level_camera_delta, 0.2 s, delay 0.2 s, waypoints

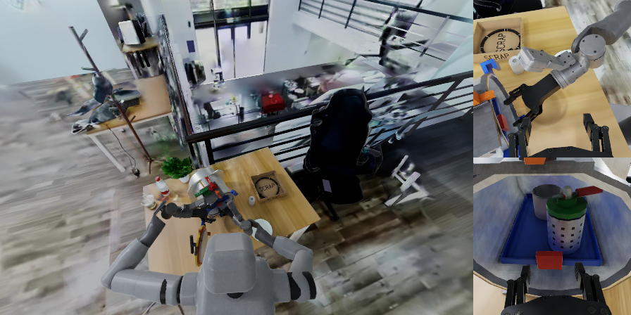R -112 1164 556, -63 31 71, 75 0 66, 59. L -154 1006 432, 78 59 19, 24 -1 -97, 72. Camera 1292, -1 76 65, 100 1 0

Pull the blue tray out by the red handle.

R482508520501500500460 L500500500500500500501
